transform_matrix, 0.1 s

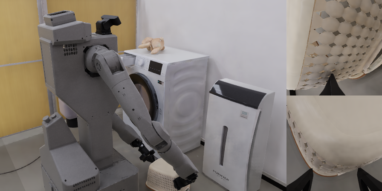R 379 -403 153, 16 59 -79, 99 -13 10, 64. L 415 -110 136, 22 -80 -55, -51 39 -77, 0. Camera -671 -1415 1294, 56 75 -34, 80 -60 0
right matrix: 0.046 0.986 0.162 0.379 0.797 -0.134 0.589 -0.403 0.602 0.102 -0.792 0.153; gripper: 0.064
left matrix: -0.830 -0.512 0.220 0.415 -0.451 0.386 -0.805 -0.110 0.327 -0.768 -0.551 0.136; gripper: 0.000

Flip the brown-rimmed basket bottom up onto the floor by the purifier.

right matrix: 0.010 0.988 0.155 0.383 0.767 -0.107 0.633 -0.371 0.641 0.113 -0.759 0.147; gripper: 0.063
left matrix: -0.838 -0.500 0.218 0.419 -0.426 0.350 -0.834 -0.137 0.341 -0.792 -0.506 0.146
